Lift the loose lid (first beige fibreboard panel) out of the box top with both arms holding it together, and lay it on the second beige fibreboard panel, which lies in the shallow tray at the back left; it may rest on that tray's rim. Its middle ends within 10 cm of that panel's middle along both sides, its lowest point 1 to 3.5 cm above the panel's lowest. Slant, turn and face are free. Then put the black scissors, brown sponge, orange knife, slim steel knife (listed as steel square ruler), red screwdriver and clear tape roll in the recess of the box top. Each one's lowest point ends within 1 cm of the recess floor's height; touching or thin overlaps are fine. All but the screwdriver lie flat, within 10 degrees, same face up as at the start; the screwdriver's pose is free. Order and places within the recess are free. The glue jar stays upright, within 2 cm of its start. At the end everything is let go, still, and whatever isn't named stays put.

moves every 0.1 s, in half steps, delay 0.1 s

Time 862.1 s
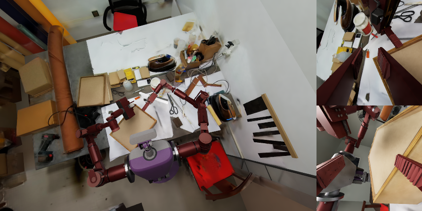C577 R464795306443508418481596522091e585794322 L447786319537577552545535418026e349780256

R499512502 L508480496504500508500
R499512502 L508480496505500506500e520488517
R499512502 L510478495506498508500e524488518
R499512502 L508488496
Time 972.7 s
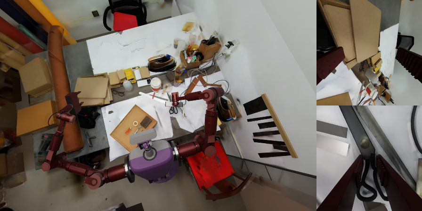C577 R534851332501598520600500496022e585701315 L328792334497576565501435576092e309762201

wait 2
R496496501500498500490e498500499
R480488498500492500490e500502500
R461478492500484500490e503506503
R445466489498478499490e505508504
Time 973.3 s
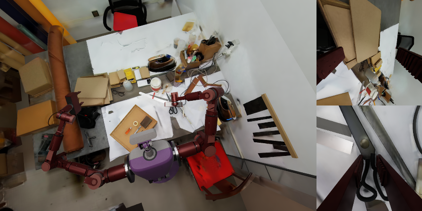C577 R531849331500598520600500501022e586702315 L328792334497576565501435576092e309762201

R431454485498472499490e507510504
R424444480498468499490e509510505
R419432479498464499490e510510503
R416418474497460501490e511510504
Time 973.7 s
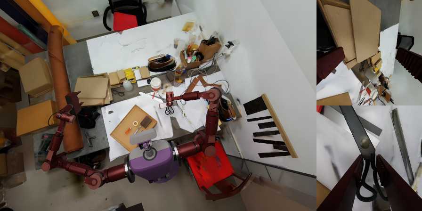C577 R516838327497598519597499524022e587703316 L328792334497576565501435576092e309762201

R423410472499456502490e512508502
R425400470499454502490e512508502
R436398469499456502490e510510503
R444396470499458502490e510508503
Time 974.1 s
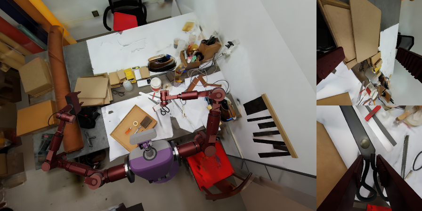C577 R500819321490598516583499555022e590705316 L328792334497576565501435576092e309762201

R455398471501458503490e508506502
R465404470501460503490e508506502
R477414474502466501490e506504502
R483428480501474503490e504502501
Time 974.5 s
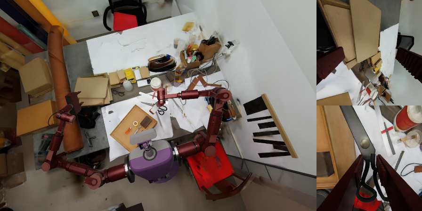C577 R491798315485598513563499578022e591707317 L328792334497576565501435576092e309762201

R490450486501480503490e504502501
R494470492500488500490e502502501
R497488495e498500499
hold
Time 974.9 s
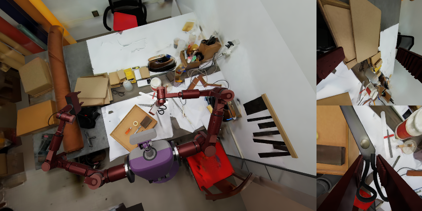C577 R490788312483598511552499585022e592707317 L328792334497576565501435576092e309762201

hold
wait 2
R494502500500498500490e496502501
R482504498500490500490e482504505
R462506494501478498490e463506509
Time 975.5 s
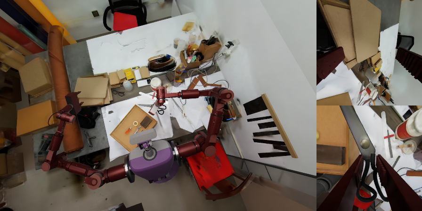C577 R488788312483598511551499586022e590707317 L328792334497576565501435576092e309762201

R445510493501470496490e444510512
R429516486501464496490e429516513
R419520479501458498490e419520512
R410524472499452497490e409526509
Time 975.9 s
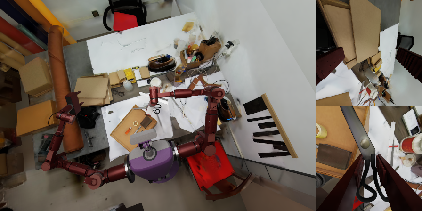C577 R476791310483598507528498596022e578710319 L328792334497576565501435576092e309762201

R408526467499450497490e404530505
R404528457498448499490e404534499
R405530449497450501490e403536495
R410530446497452501490e409536490
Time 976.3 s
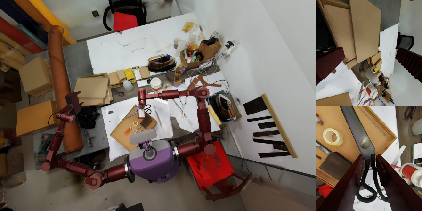C577 R456796302482598500489498599022e559716320 L328792334497576565501435576092e309762201

R418528447497454501490e414536486
R430526449497460501490e428532483
R445522453497470501490e443528486
R459514464499478502490e460520487
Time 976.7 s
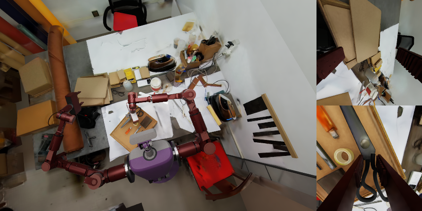C577 R440802292482598493459499591022e542723317 L328792334497576565501435576092e309762201

R476508478499486502490e477512493
R492504491e492504498
hold
hold
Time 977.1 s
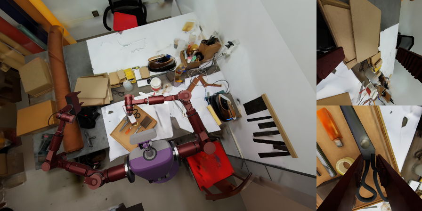C577 R435803288482598491451499587022e537726316 L328792334497576565501435576092e309762201

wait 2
R500512500
R500522500
R500524500
R500524500
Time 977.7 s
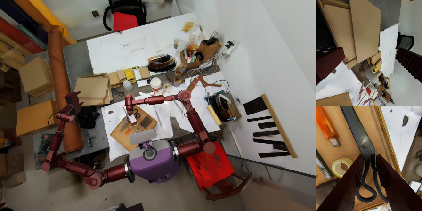C577 R435806289482598491451499587022e537727316 L328792334497576565501435576092e309762201

R501520498
R500514500
R500510500
R500508500
